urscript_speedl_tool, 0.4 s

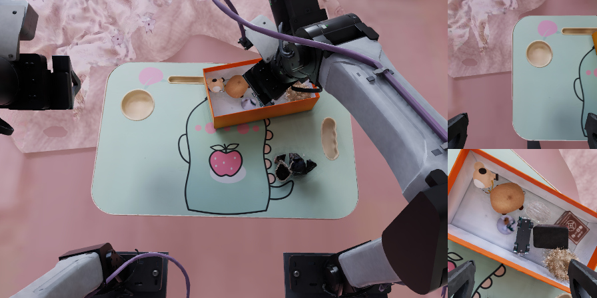R 90 554 330, -18 92 36, 77 -10 63, 72. L -266 412 231, 1 89 46, 100 -1 -2, 90. Camera 714, 0 95 30, 100 0 0

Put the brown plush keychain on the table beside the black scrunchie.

speedl(in_tool([0.032, -0.023, 0.075, 0.05, 0.00, -0.20]), a=5) # right
rq_move(50) # right
speedl(in_tool([0.000, 0.000, 0.000, 0.00, 0.00, 0.00]), a=5) # left
rq_move(0) # left
